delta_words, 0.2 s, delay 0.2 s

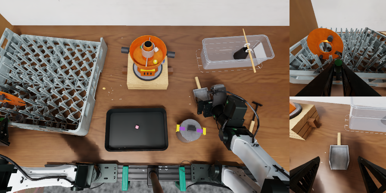R 273 720 247, -15 62 77, 98 0 19, 89. L -558 665 135, 10 25 96, 99 0 -10, 14. Camera 789, 0 94 33, 100 0 0

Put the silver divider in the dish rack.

R right 0 tipaway 0 open 1 L right 1 down 2 tipnear 1 open 21
